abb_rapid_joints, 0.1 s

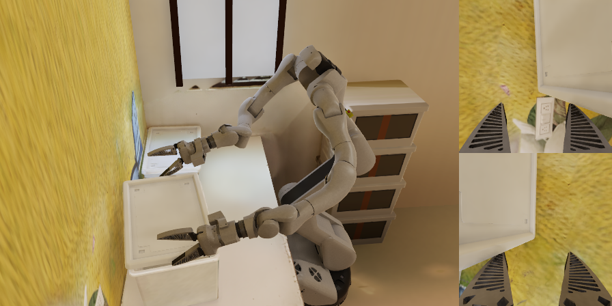R joints -3 2 -77 -85 -64 -67 36, 695 174 373, 94 18 -28, 27 6 96, 118. L joints 64 67 -20 -69 25 -27 -13, 634 648 374, 96 0 -28, -28 1 -96, 119. Camera 524 1571 1377, -8 -82 -56, -99 10 0
T_ROB_R: MoveAbsJ [-3.4,2.1,-76.6,-85.1,-63.6,-66.5,36.2], vmax, fine, tool0;
T_ROB_R: g_MoveTo 118.3;
T_ROB_L: MoveAbsJ [63.8,67.2,-20.4,-69.1,24.9,-27.2,-12.5], vmax, fine, tool0;
T_ROB_L: g_MoveTo 118.7;

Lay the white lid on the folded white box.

T_ROB_R: MoveAbsJ [-3.2,2.6,-76.9,-85.5,-63.4,-65.7,36.4], vmax, fine, tool0;
T_ROB_R: g_MoveTo 118.6;
T_ROB_L: MoveAbsJ [63.6,67.1,-20.1,-69.7,24.4,-28.2,-12.8], vmax, fine, tool0;
T_ROB_L: g_MoveTo 117.8;
